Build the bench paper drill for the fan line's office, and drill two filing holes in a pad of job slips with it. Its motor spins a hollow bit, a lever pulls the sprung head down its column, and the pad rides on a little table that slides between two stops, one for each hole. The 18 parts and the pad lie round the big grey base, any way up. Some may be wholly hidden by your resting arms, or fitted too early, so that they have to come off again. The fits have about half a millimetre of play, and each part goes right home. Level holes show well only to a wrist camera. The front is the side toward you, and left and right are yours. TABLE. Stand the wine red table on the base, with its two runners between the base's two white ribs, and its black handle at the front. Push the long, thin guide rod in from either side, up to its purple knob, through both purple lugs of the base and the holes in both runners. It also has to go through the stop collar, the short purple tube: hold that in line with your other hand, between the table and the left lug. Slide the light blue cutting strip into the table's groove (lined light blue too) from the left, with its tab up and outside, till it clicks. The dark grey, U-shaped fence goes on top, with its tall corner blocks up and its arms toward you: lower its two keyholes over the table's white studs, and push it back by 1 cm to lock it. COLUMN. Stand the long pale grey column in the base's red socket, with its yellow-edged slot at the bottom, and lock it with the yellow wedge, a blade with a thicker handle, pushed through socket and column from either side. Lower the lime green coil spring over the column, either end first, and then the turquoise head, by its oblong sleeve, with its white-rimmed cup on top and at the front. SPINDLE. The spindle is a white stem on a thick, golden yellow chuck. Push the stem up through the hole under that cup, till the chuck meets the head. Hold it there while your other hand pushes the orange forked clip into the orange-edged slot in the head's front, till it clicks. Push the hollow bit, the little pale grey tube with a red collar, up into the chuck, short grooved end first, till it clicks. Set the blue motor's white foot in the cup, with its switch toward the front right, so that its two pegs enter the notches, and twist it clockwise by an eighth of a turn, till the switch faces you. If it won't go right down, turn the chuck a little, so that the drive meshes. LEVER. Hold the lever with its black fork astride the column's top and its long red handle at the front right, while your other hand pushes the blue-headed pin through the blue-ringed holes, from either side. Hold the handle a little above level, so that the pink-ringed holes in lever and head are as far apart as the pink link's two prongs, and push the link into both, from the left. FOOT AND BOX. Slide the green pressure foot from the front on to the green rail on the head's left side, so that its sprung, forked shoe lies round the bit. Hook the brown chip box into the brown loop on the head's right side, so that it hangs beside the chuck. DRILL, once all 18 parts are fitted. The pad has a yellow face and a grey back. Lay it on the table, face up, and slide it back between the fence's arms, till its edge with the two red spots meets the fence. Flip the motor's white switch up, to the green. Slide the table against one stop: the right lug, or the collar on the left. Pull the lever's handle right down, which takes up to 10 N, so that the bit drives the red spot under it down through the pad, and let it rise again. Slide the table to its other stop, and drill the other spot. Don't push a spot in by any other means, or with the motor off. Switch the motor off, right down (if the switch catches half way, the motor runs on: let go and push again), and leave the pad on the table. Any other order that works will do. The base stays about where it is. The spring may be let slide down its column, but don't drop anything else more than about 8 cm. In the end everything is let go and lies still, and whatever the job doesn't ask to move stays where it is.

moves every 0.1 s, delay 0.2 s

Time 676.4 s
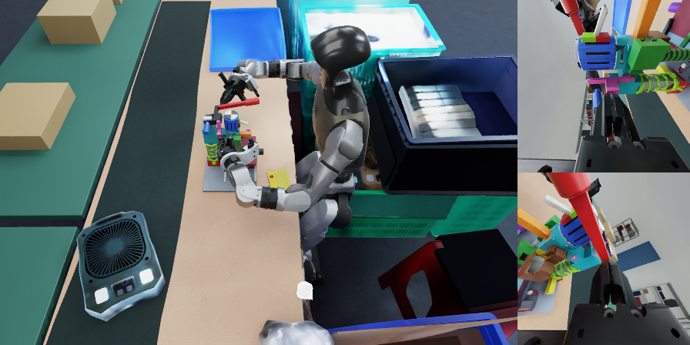C553 R469678453455510411452414514000e531680504 L469686428463507593501600493000e524688372

R510500487499494501500 L506502513500505500500
R510500487499494501500 L506502513500505500500
R510500486500493501500 L507502515500505499500
R509499485500493501500 L507501516500505499500
R508498483500493501500 L507501518500505498500
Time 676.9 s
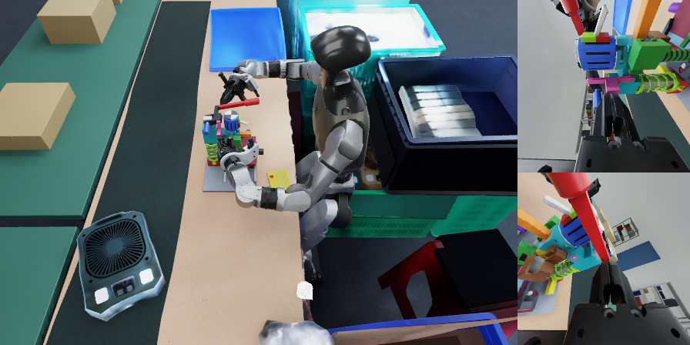C553 R469678453455510411452414515000e531680504 L469686428463507593501600493000e524688372

R509498483499493501500 L508501519500506498500
R510498483499493501500 L508501519500506499500
R512498483499492502500 L509501518500507500500
R513498483499492502500 L510501518500507500500
